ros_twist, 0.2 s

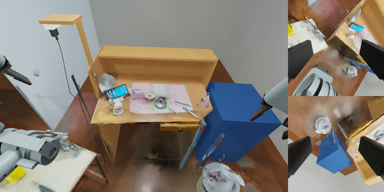R 555 -408 382, 20 0 -98, 63 76 13, 88. L 597 385 492, 51 -2 -86, 58 -74 35, 88. Base. Camera 301 1 757, 72 0 -69, 0 -100 0

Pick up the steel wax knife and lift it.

right_twist: {linear: {x: 0.000, y: 0.000, z: 0.000}, angular: {x: 0.00, y: 0.00, z: 0.00}}
right_gripper: {position: 0.088}
left_twist: {linear: {x: 0.000, y: 0.000, z: 0.000}, angular: {x: 0.00, y: 0.00, z: 0.00}}
left_gripper: {position: 0.088}
cmd_vel: {linear: {x: 0.050, y: -0.005}, angular: {z: 0.04}}
